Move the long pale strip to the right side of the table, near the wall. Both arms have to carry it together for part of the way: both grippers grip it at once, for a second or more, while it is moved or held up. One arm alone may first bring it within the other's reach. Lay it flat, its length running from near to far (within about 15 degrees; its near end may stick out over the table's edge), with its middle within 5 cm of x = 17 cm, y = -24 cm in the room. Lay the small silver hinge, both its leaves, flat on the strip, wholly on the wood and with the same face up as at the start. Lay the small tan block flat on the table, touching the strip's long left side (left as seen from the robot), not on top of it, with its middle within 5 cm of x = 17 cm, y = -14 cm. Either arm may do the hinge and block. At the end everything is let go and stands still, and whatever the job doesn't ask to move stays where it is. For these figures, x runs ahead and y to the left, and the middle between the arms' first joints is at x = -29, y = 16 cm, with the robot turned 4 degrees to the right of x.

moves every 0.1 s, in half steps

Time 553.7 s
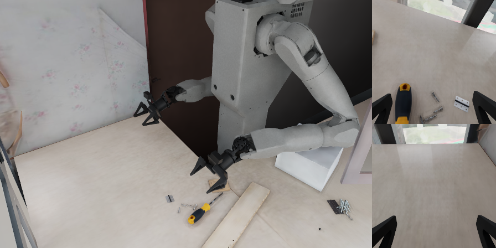C534 R442704557422535447445503583089e578694642 L512706454424537447437474573089e659684507

L497500501497504498500
L494498501494508498500
L490498501484516494500
L487498501478524493500
L486498500475528490500
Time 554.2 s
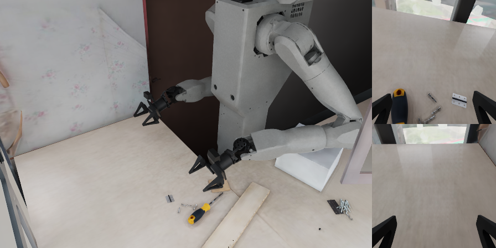C534 R442704557422535447445503583089e578694642 L509706457418534454447484583089e660680500

L488498497475528490500
L485496497474530492500
L484498499472530491500
L485498497472528491500
L484496499474528492500
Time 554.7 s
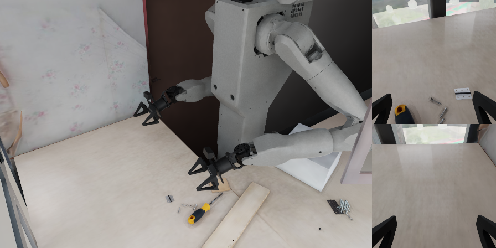C534 R442704557422535447445503583089e578694642 L506706457411533469469506595089e662673484

L482494498474528492500
L482494498474530492500
L483494496474530492495
L484494494474528492495
L483494496474528492500
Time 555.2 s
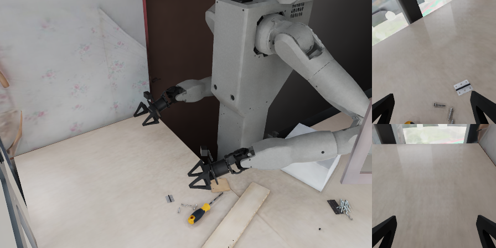C534 R442704557422535447445503583089e578694642 L502707459408537488499531595084e659664468

L481492499474530492500
L481490497473530494500
L480490494473528494500
L480494494474528492500
L481496497474528492500
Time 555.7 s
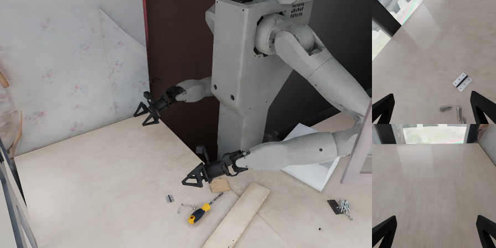C534 R442704557422535447445503583089e578694642 L499708461410544504528549582084e653657457

L479496495475528495500
L478498497475530495500
L479502495476530493495
L479500495475530495495
L477500494475528495500
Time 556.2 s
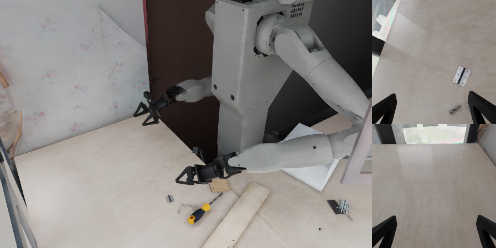C534 R442704557422535447445503583089e578694642 L496710462416552516550561562079e647655451

L478502497476528493500
L477502499476528493500
L477500499476528496500
L476500500476530496500
L476504503476530493500
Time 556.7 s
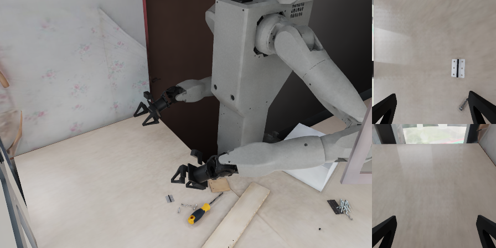C534 R442704557422535447445503583089e578694642 L493713462427564524568566531079e639655447

L474502502476530493500
L473498504476530496500
L473500504477530494495
L475504505477530494495
L475504505477530494500
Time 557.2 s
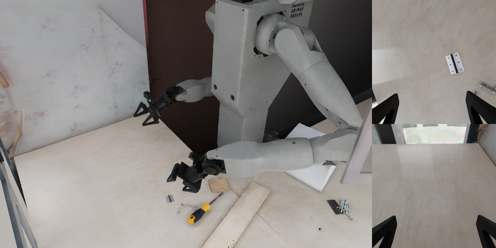C534 R442704557422535447445503583089e578694642 L489717463441576526578562493074e628657444

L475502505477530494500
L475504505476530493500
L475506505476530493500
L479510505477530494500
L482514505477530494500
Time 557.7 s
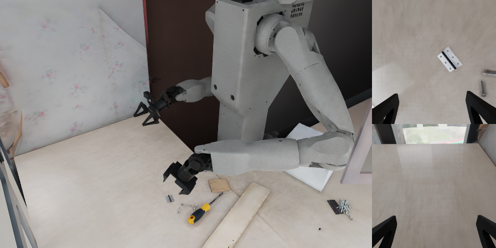C534 R442704557422535447445503583089e578694642 L486720463454586522576551460074e618659443

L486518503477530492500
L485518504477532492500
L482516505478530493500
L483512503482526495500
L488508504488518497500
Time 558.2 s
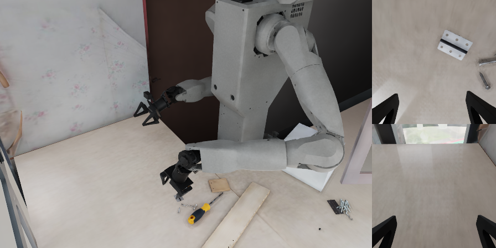C534 R442704557422535447445503583089e578694642 L484726463466593515567535434074e610661443

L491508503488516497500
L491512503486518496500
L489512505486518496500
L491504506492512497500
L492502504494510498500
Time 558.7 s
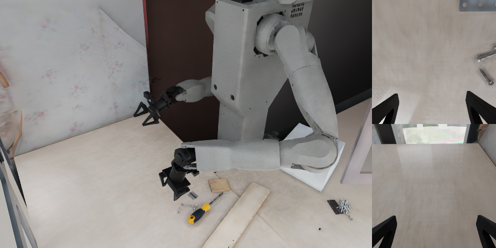C534 R442704557422535447445503583089e578694642 L484728464471595509559525423074e606662443

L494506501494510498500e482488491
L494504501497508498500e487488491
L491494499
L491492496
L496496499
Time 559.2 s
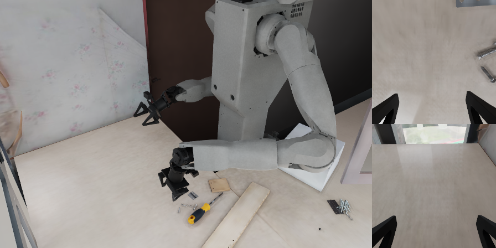C534 R442704557422535447445503583089e578694642 L483729464472596507556523421074e604661442

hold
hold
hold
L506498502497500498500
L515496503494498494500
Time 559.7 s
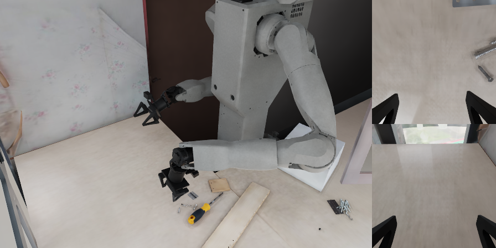C534 R442704557422535447445503583089e578694642 L483729463473596507556521420074e604661442

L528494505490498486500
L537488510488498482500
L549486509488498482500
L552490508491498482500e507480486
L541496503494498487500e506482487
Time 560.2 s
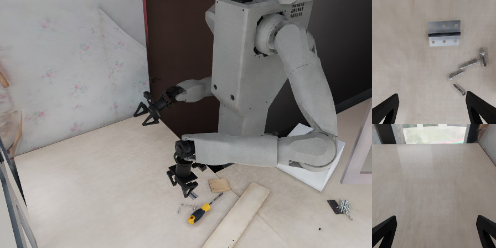C534 R442704557422535447445503583089e578694642 L495728466490600497560504420074e605659440

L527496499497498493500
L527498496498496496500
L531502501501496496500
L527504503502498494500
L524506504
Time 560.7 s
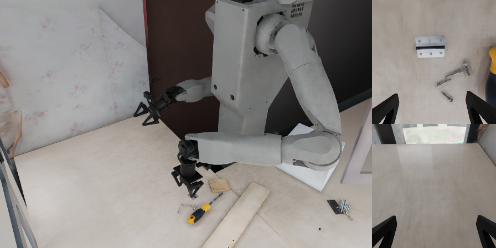C534 R442704557422535447445503583089e578694642 L500728465494600496562501421074e607656439

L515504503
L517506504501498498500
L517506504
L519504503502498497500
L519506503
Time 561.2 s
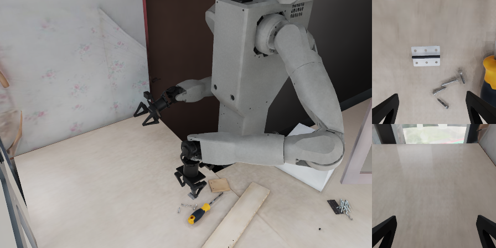C534 R442704557422535447445503583089e578694642 L503728466496600497563500422074e609656439

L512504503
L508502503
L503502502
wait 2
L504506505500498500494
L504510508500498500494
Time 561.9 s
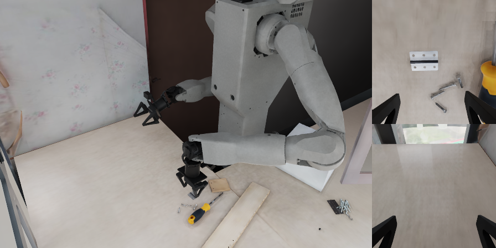C534 R442704557422535447445503583089e578694642 L505729466497600498563500423071e610656439

L503512509
L502512511
L502512511500498500500
L502514511
L501514513501498498495
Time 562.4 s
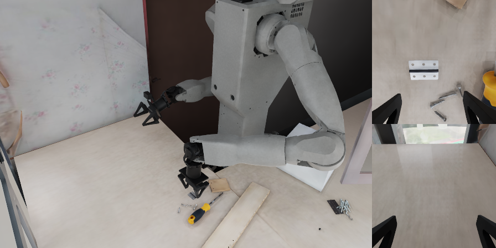C534 R442704557422535447445503583089e578694642 L507732468497600497564500424067e611657440

L501514513500498500495
L501512513
L504514512
L501514513503498499500
L499514512
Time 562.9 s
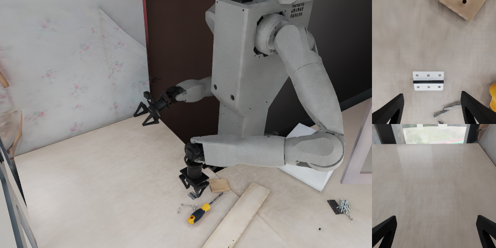C534 R442704557422535447445503583089e578694642 L507735470497600497565500424063e611658441

L499510509
L501512506
L498514503
L499516502
L498516503
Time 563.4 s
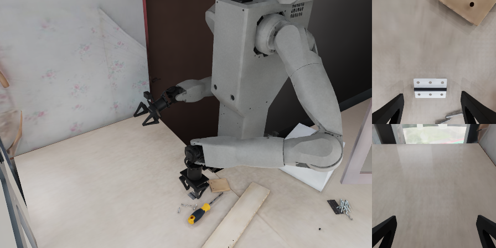C534 R442704557422535447445503583089e578694642 L508738471497600498566500424063e610660442

L499516502
L498516503
L498516503
L498518503
L498518503
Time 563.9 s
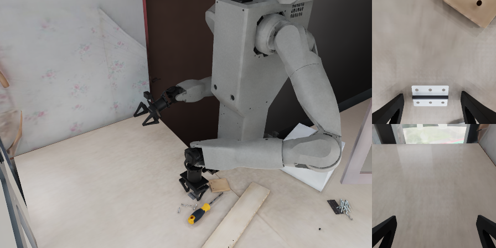C534 R442704557422535447445503583089e578694642 L507740471497600498565500424063e610661442

L500500500
hold
hold
hold
L499502502500500500463
L499502502500500500463
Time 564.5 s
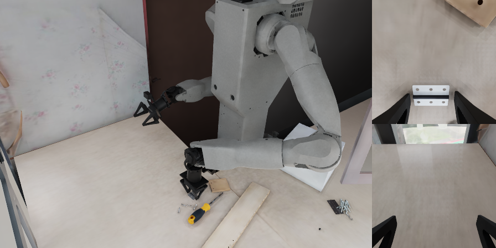C534 R442704557422535447445503583089e578694642 L507740471497600498565500424048e610661442

L500502500500500500478
L500502500500500500489
L500502500500500500489
L500502500500500500489
L500484500
L500468500
L498436499
L498414499
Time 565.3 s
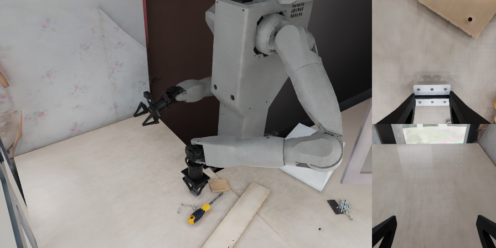C534 R442704557422535447445503583089e578694642 L509735473499600499565500424037e611659441

L491418492
L492436490
L498468496
L499486494
L501496498
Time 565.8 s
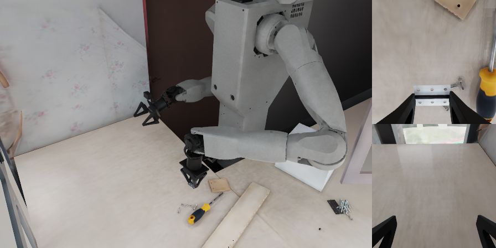C534 R442704557422535447445503583089e578694642 L507724471497600498566500425037e611655439

L500496500
L499494497
L499494497
L500496500
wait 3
Le500500500
L498500499e502502501
L497498498501500503490e502506504
L494498498e506508506
L496502499501500503490e508512510
L496504499501500506490e509514511
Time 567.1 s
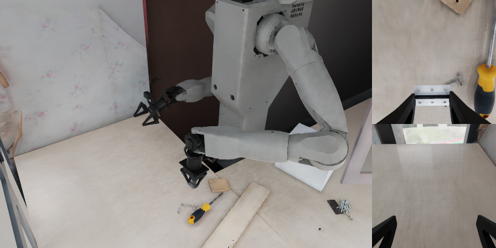C534 R442704557422535447445503583089e578694642 L506723469495600498567502425037e612656440

L495504497e513516513
L497504498501500506490e513520516
L495504497501500506490e515522517
L499508494501500506490e518522519
L499508494501500506490e520522521
